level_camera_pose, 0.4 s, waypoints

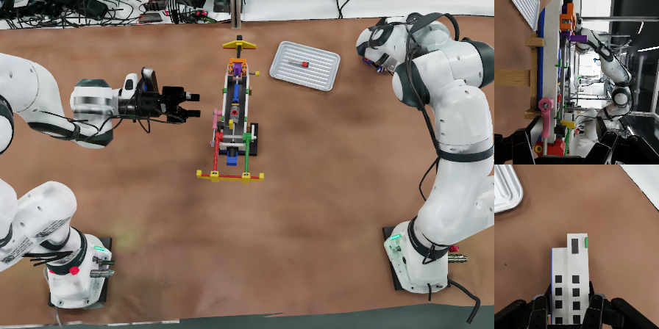R 527 1181 1027, -1 93 38, 66 -28 69, 45. L -140 935 637, 100 8 2, 8 -100 5, 74. Camera 1221, 0 90 43, 100 0 0
R632795507499593538566472569045 L465734409600508502508400505074

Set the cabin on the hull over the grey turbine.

R630780505499593537567473569005 L467720424598518512517402507075
